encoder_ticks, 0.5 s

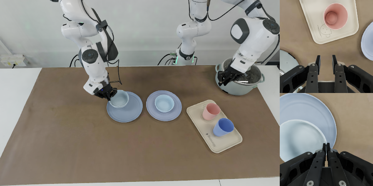R joints 10 5 11 -121 5 127 15, 512 -184 99, -2 8 -100, 7 -99 -8, 5. L joints 9 -9 -5 -119 -7 109 5, 505 450 219, 0 -9 -100, 7 -99 9, 27. Camera 1024 -25 892, -57 3 -82, 3 100 1
2159,2104,2177,667,2101,3493,2223,5,2150,1941,1987,695,1973,3290,2105,27

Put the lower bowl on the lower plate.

2179,2162,2187,680,2087,3548,2257,0,2150,1941,1987,695,1973,3290,2105,28
